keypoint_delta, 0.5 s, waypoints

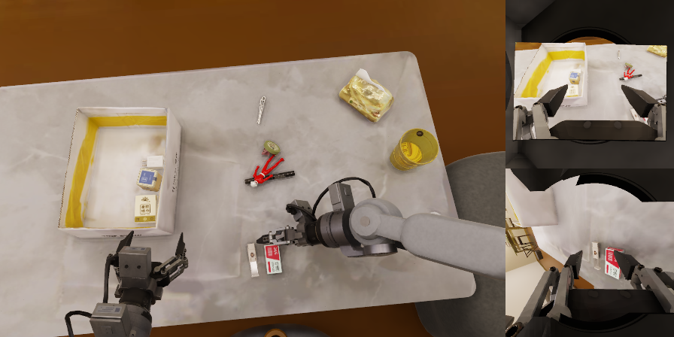R 36 900 82, -66 75 -6, 75 66 2, 60. L -191 726 84, 3 58 81, 100 0 -4, 98. Camera 955, 0 96 29, 100 0 0

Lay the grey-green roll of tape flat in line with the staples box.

R504458677540553547568520508
